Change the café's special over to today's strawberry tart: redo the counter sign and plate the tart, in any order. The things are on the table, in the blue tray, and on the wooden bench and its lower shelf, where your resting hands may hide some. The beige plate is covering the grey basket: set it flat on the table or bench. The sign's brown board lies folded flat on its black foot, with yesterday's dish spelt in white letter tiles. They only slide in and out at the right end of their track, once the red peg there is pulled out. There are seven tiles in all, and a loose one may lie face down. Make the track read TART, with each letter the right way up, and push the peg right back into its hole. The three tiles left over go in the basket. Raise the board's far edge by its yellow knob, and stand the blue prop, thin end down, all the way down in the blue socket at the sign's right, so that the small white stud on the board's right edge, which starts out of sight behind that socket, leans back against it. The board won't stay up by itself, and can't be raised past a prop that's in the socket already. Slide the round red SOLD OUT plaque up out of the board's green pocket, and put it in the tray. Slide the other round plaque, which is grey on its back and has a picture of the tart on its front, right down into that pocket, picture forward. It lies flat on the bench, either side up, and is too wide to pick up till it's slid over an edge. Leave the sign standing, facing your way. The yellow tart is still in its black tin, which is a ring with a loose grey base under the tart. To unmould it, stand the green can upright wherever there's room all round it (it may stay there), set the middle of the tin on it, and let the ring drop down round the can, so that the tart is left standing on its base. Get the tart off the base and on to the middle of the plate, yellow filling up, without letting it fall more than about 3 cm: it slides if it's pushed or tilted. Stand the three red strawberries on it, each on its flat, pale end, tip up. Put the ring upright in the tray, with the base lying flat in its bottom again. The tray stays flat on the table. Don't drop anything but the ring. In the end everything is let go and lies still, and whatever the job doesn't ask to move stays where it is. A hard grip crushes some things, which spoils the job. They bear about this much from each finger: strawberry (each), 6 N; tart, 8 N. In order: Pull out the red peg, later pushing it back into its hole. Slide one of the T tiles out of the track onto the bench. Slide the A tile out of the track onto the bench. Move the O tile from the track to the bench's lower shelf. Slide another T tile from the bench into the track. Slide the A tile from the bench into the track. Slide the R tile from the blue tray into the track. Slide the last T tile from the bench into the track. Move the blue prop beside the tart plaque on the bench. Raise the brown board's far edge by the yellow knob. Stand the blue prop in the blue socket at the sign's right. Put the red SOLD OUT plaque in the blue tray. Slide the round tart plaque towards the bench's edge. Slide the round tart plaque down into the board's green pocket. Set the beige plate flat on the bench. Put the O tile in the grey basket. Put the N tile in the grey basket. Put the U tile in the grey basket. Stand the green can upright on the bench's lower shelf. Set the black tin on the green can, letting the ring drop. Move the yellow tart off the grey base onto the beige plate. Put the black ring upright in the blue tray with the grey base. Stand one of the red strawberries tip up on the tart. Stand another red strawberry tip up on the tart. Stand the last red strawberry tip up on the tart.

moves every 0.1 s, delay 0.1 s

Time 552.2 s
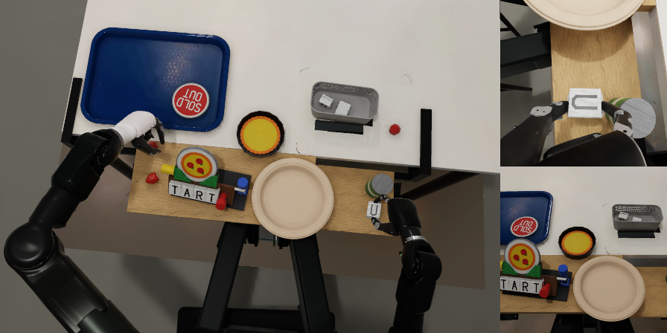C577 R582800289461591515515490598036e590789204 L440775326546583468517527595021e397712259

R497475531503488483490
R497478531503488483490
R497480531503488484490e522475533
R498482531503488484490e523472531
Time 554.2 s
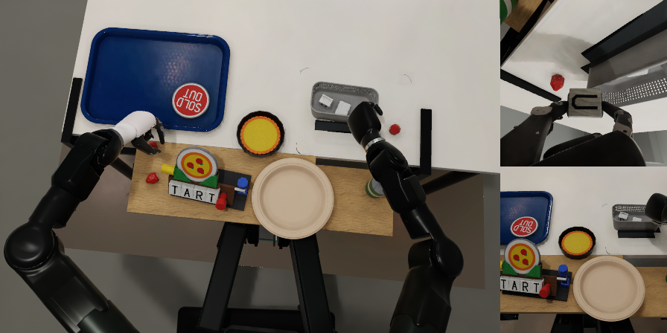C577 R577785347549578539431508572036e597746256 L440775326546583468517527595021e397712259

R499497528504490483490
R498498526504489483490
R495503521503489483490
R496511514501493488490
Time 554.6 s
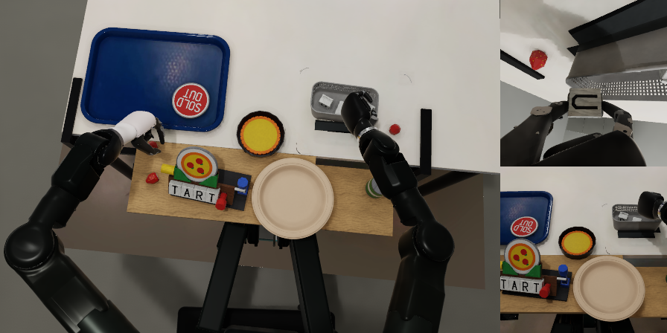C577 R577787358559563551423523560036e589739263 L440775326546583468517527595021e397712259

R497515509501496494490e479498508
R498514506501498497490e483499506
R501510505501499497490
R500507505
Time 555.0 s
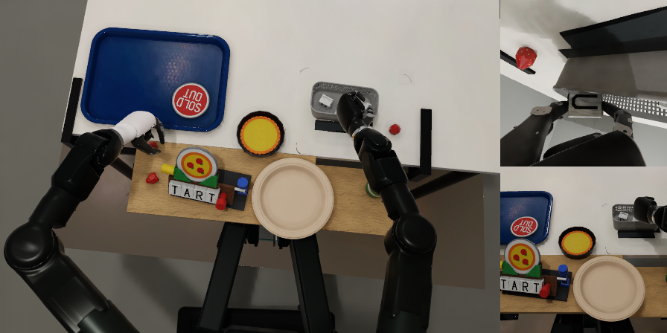C577 R576792360560559554422528556036e582738265 L440775326546583468517527595021e397712259

R499506504
R499506504
R499506504
R499505504
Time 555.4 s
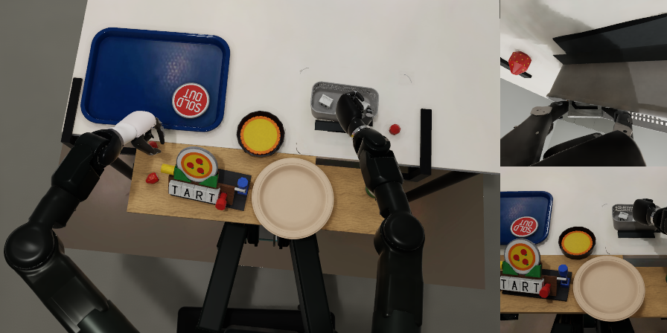C577 R576795361560560553422527556036e576740266 L440775326546583468517527595021e397712259

R498504504
R498502503
R497500502
R498499502500500499516
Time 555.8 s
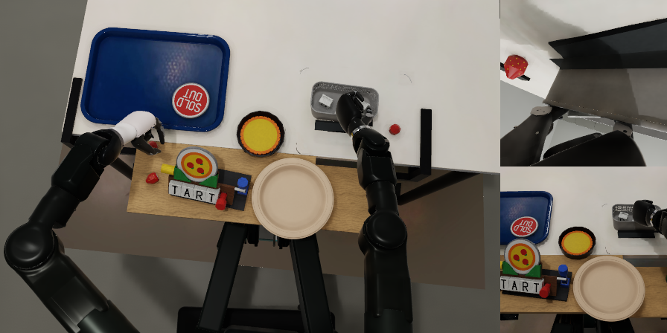C577 R577797362560559553422527557036e568741267 L440775326546583468517527595021e397712259

R498499501500499499516
R498498502501499500509
R500498502
R501499501
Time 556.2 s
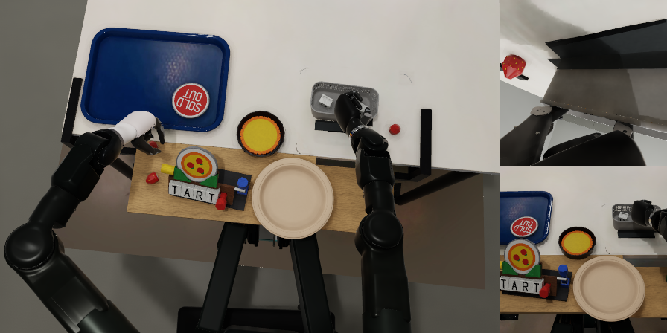C577 R576797362560559554422527557042e568741267 L440775326546583468517527595021e397712259

hold
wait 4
R501487497
R501474493
R509471487499504506527
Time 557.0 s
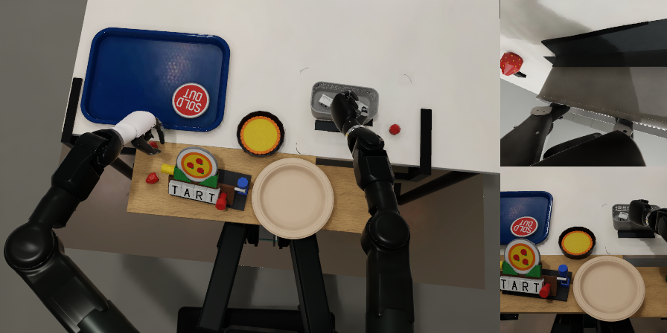C577 R572795362559559555421528555042e572740267 L440775326546583468517527595021e397712259

R518475485497509511527
R515487480496510514514
R513496475495511516500
R515503470494511517500e537495484
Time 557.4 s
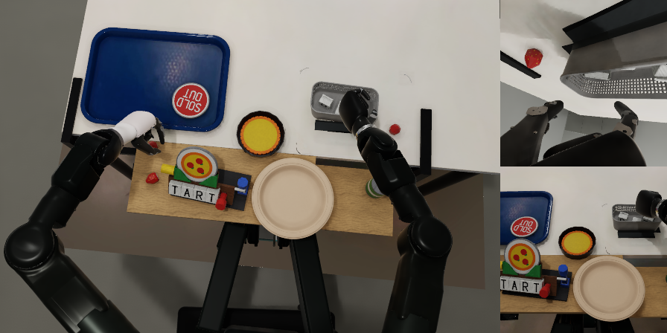C577 R575786356555569547424517563065e590735263 L440775326546583468517527595021e397712259

R518503470495511516500e537494482
R522502469495511514500
R519504468494512516500
R518507467494512516500
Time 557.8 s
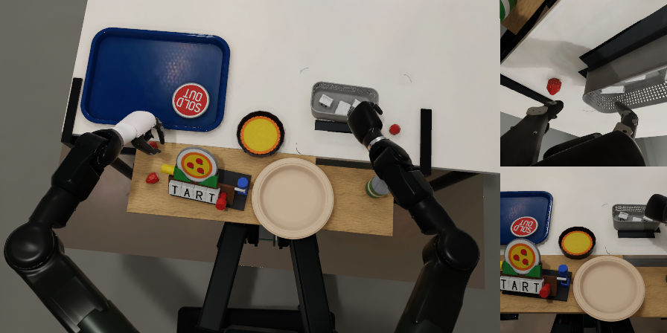C577 R578786345542584535431504572065e603735256 L440775326546583468517527595021e397712259

R518507467494511516500
R517509466494511516500
R519510466494512516500
R517511465494511516500
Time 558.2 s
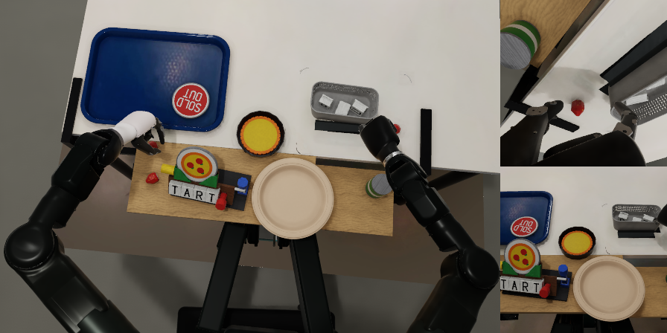C577 R582788333525594524442494581065e613738247 L440775326546583468517527595021e397712259

R517512465494511516500
R517513465494512516500
R517514466494512516500e521505469
R516514468494511516500e518504471
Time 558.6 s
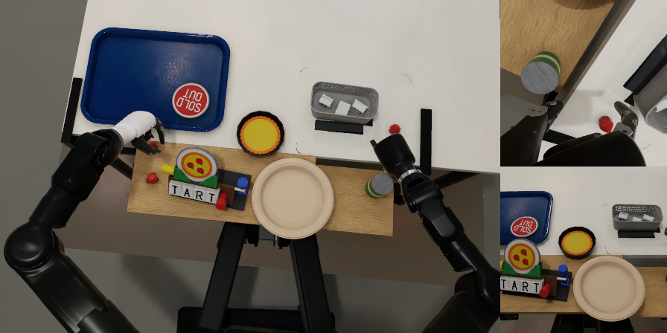C577 R586791322505599516457488590065e621742237 L440775326546583468517527595021e397712259

R515512473495509513500
R512510479496507509500
R508509483497506509500
R506508486497506509500
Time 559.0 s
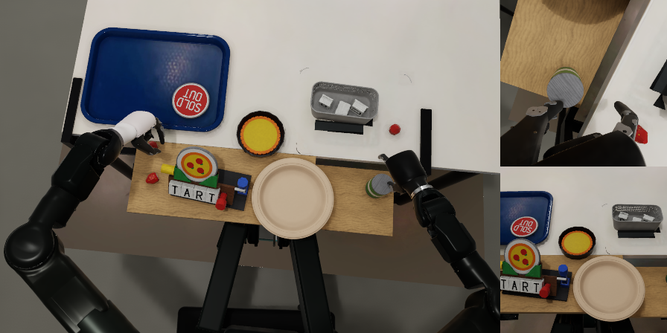C577 R589795313489599510470487594065e625744228 L440775326546583468517527595021e397712259

R506508488497505508500
R505507490498504507500
R504505492498503505500
R503506493498503505500
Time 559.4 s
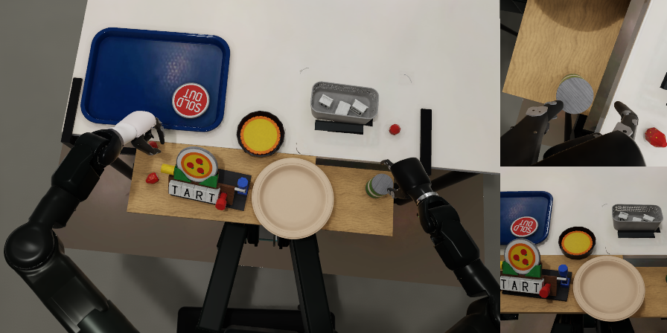C577 R591797309480598509477487596065e627746224 L440775326546583468517527595021e397712259

R502506494498503506500
R502508495498504506500
R501507495498503505500
R500504497499501503500
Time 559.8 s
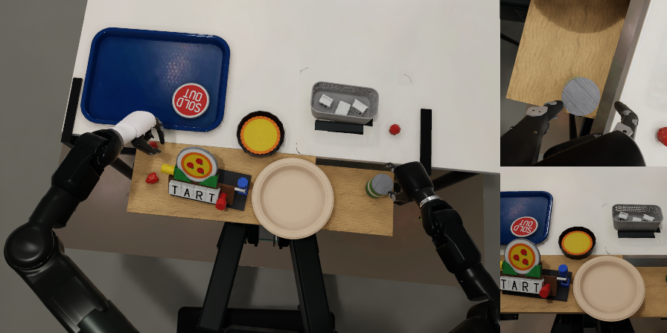C577 R592800307474596508483488598065e627747222 L440775326546583468517527595021e397712259

hold
hold
hold
hold
hold
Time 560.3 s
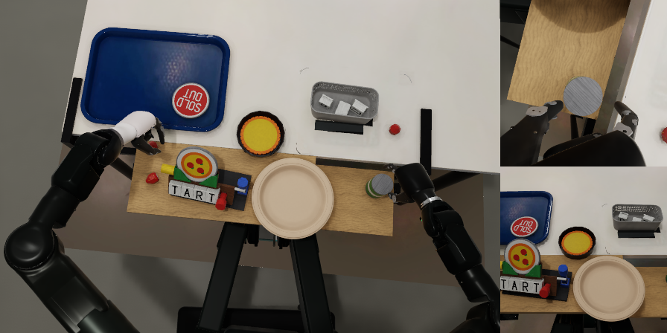C577 R592800307473596507483488598065e627748221 L440775326546583468517527595021e397712259

hold
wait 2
R500508495
R500517490
R500521491499499499500
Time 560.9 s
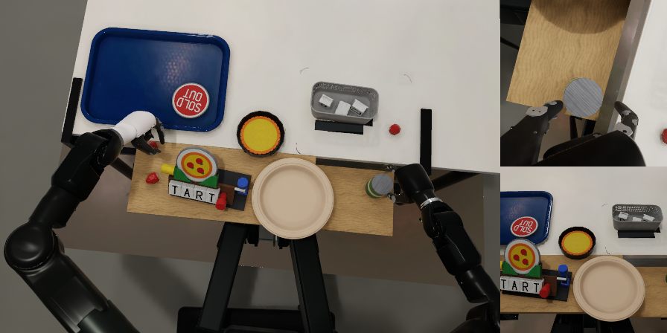C577 R592801306472596508484487598065e627749221 L440775326546583468517527595021e397712259

R500519495
R499510502
R498504505
R498501507
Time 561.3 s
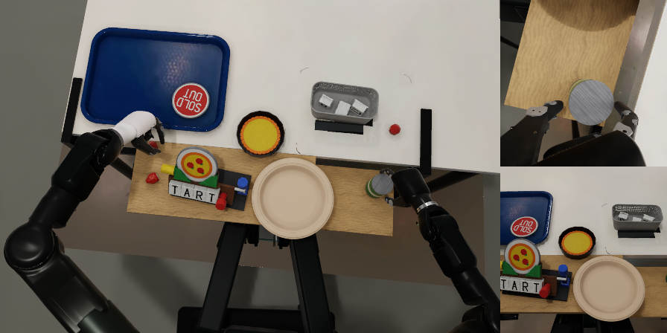C577 R592807305472596507483488598066e626751220 L440775326546583468517527595021e397712259

R498500507
R499504505
R500508502
R500510500
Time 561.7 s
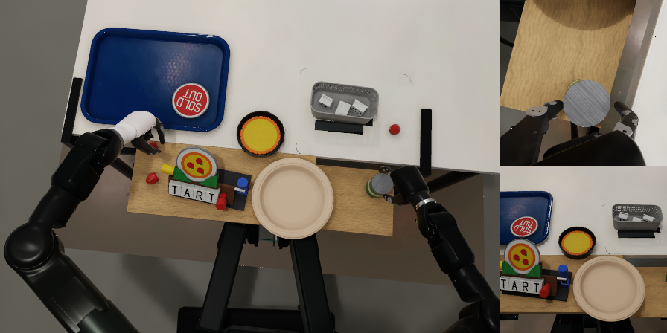C577 R591808307472596507483488598066e625752222 L440775326546583468517527595021e397712259

R500506500
R500506500
R500507500
R500509500
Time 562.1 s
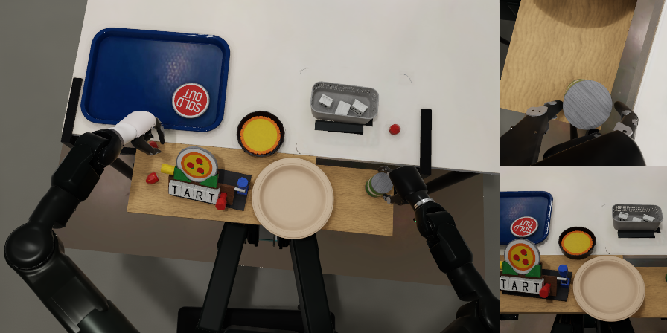C577 R591810308472596507483487598066e624753222 L440775326546583468517527595021e397712259

R500509499
R500506499
R500503499
R500501499500500499460
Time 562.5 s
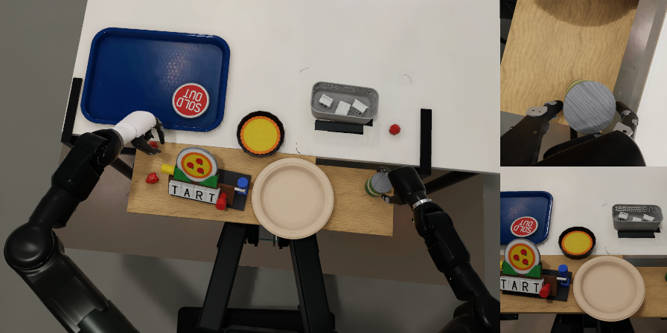C577 R591812308472596507483488598066e623754223 L440775326546583468517527595021e397712259

R501501499500500499460
R501502499500500499460
R501501499500500500460
R501501499500500500460
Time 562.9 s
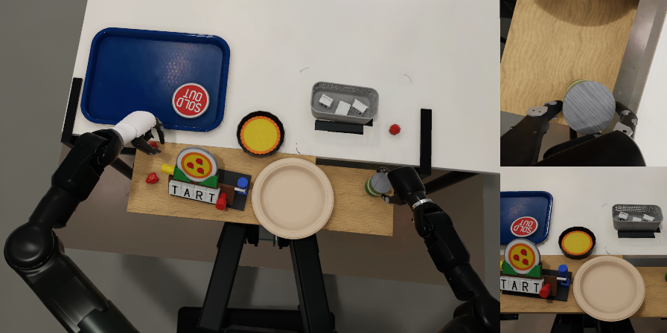C577 R591812308472596508483487598063e623754222 L440775326546583468517527595021e397712259

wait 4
R501492497 L503489500502502502492
R502484494499501499490 L506477500505504503492
R497480485 L518473503508506505500
R494478479501500501490 L527476504510507505500
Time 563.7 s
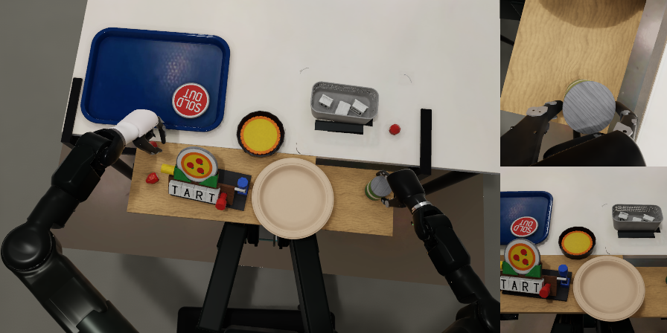C577 R591811304473596505483490598063e625753220 L442771326542586470519524595018e397710259

R491479478 L533480503510508505500
R493490474 L536490502509508505500
R492497471 L540497502509509505500
R491500472 L540502501508509505500
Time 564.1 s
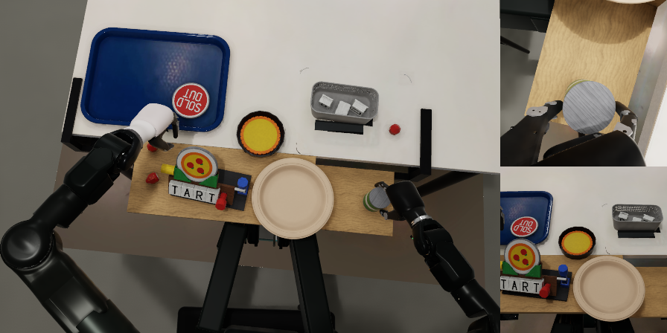C577 R587806295472596506483489598063e629751213 L452765327533592479526513596017e399707261

R495504482 L540506501508508505500
R498508491 L541509501508508505500
R498509497e495513492 L542511500508509505500
R498507500e494514493 L541514500508509505500
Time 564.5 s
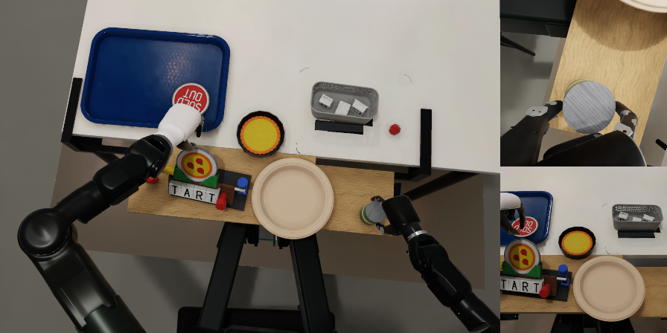C577 R586810287473596505483490598063e630752208 L466767329524596487534504594017e406708267

R497506501 L540517500508508504500e523520515
R497504502 L539519499507508504500e524523514
R498503502 L537525497506507503500
R498500503 L534530497505507504500
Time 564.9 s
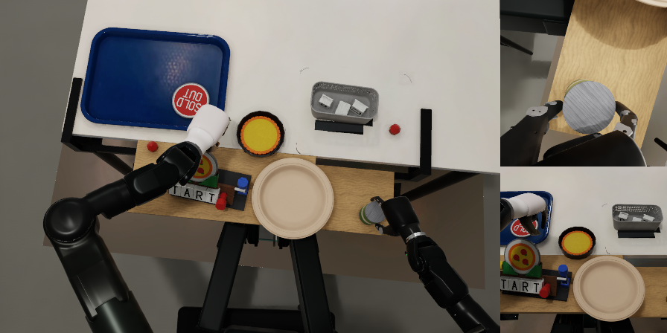C577 R585812287472596507483488598063e628756206 L481772331516599499545494589017e415715272

R498500502 L532532498505507504500
R498500502500500500514e495510496 L527533498505506504500e521542503
R498500502501500500513e494512495 L520534496503504503500e516542499
R498501501500501501512 L515534493501503502500
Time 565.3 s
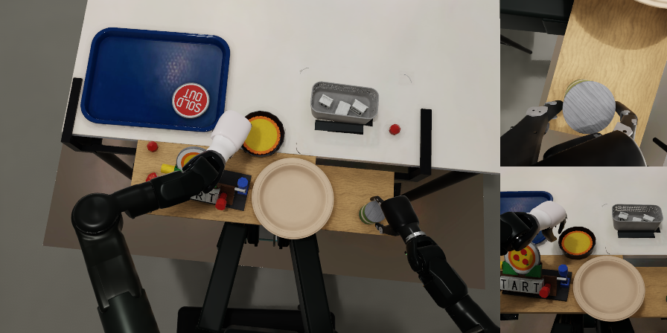C577 R585812288473596507483488598063e628757206 L490780332511599508552488584017e422724275

L512528494
R501498502 L509520497501502501500
R501498501 L506516498e505526494
Re495510495 L503515498501501501500e503528492
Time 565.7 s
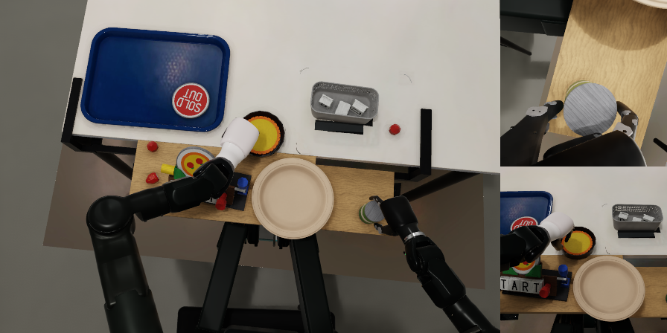C577 R585812287472596507483488598065e626759205 L494789332508599511556486582017e426733274

Re494511494 L503517495
R498501499 L502516495499501501500
L502511498
L502510499e503521492
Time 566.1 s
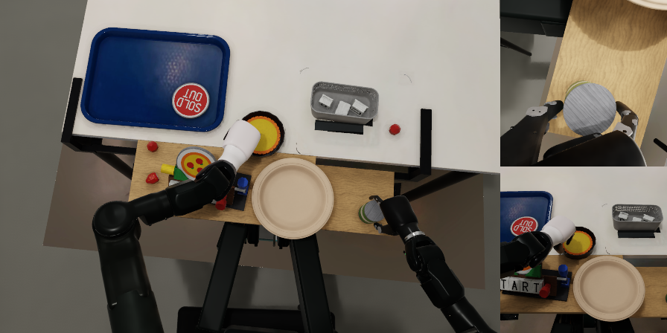C577 R584812288472596507483488598065e625761204 L494793331508599511555487582017e427740272

L502511498e503526490
Re495508496 L502512495
Re496507496 L501509495
L501503498
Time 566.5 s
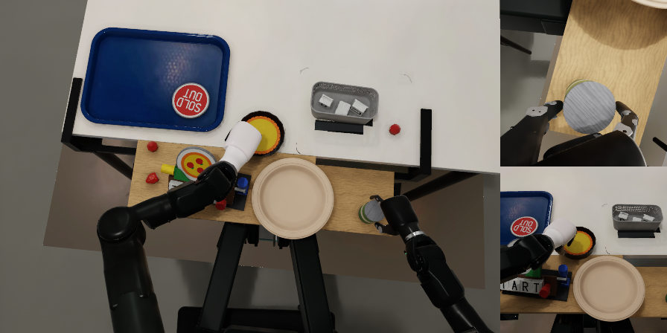C577 R585812288473596507483488598065e625762204 L495795331508599511556486581017e428745270

hold
L500502499
hold
L500502499
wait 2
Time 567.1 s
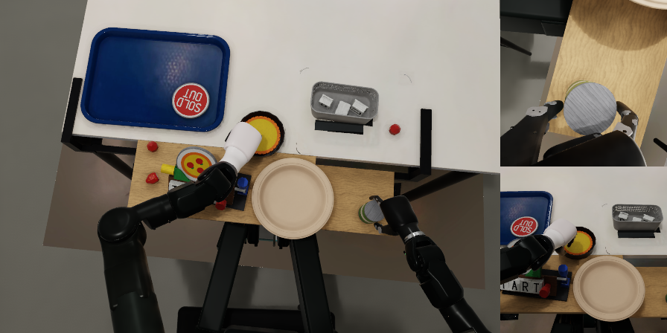C577 R585812288472596507483488598065e624762203 L495796330508599511556487582017e428746270

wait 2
R501487501 L500507500
R501473502 L499515500
R500469500506501500460 L499521499
R502471498511503499460 L500522498e505524488
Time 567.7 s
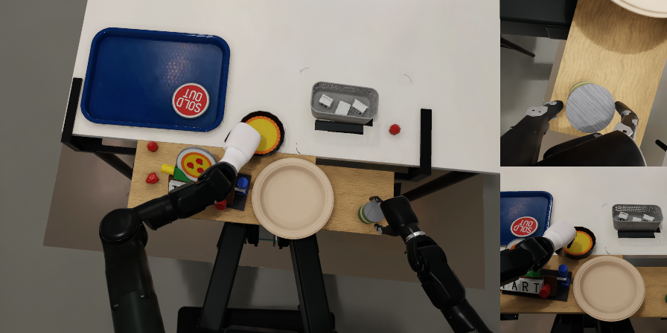C577 R584807287472596507483488598056e625762202 L495799331507599511556487582017e428748269

R500484490515505498473e493515468 L502513499e506522489
R500494483517507497493e485526457 L504506498499500498500
R496503477517508500500 L503501500500500499485
R494508473516507501500 L501499501500500500485
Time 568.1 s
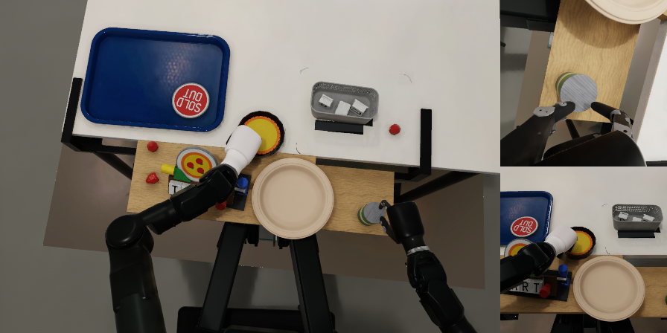C577 R585799285479591534489463592019e622766190 L495803331507599511557487581001e430754266

R497510473516507500500 Le503509495
R498511473516507499500e464527449 Le503510494
R498512473515508499500e456528450 L503500499
R496513473515508501500 L502500500
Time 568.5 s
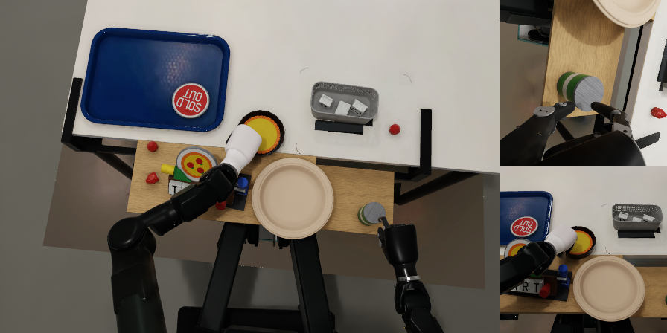C577 R584800278485581556493443582019e614774175 L495803331507599511557487581000e431755265

R495514474516507501500
R497513476516507500500e453517466
R497513477516507499500e449518471 Le503509494
R497512480515508500500 Le503510494
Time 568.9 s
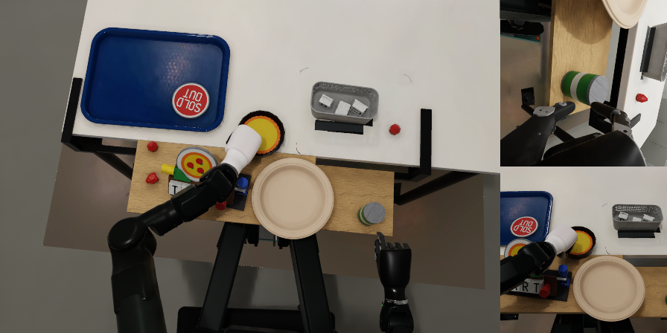C577 R583802270492565576497424565019e598781162 L495803331507599511557487581000e431756265

R498510486509506501500
R498507490509505500500
R499503492512505499500e471510498
R499505492511505499500e469511500
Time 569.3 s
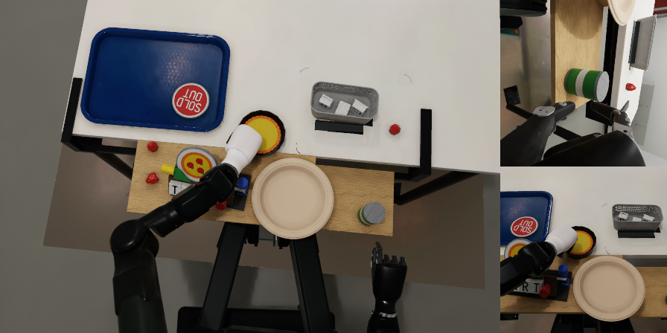C577 R583805265498551586500414551018e586785157 L496803331507599511557487581000e432758264

R499504495506503501500
R499503496509504500500
R500502496516505498500 Le502507496
R499504498511504499500 Le502507495
